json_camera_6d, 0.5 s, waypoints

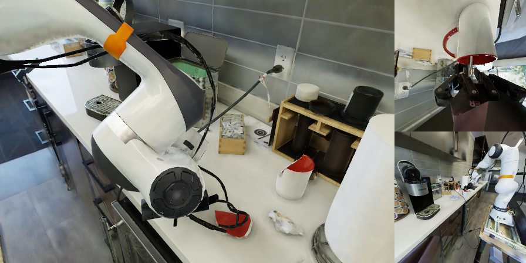R -87 59 662, -18 -5 98, -98 10 -17, 28. Camera 547, 1 -84 -54
{"arm": {"position": [-0.087, 0.059, 0.662], "rotation": [0.091, 0.993, 0.070, -0.980, 0.102, -0.171], "gripper": 0.028}}

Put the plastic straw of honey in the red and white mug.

{"arm": {"position": [-0.085, 0.050, 0.633], "rotation": [0.061, 0.998, 0.029, -0.987, 0.064, -0.146], "gripper": 0.028}}
